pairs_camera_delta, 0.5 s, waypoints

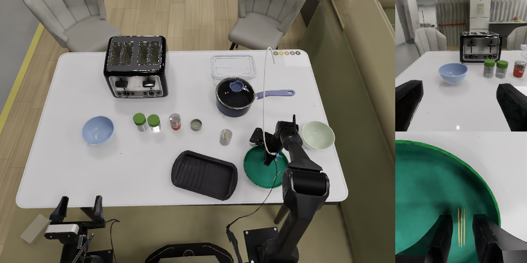R 292 93 1026, -1 46 89, 48 -78 41, 21. L -357 214 776, -5 -86 51, 100 -1 7, 82. Camera 975, 1 -45 -89

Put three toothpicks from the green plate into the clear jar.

R: position x=-1 y=+3 z=+6 rotation rx=+0.5 ry=+0.2 rz=+0.2 grip=-1 | L: rotation rx=+0.0 ry=+0.1 rz=+0.0 grip=+1
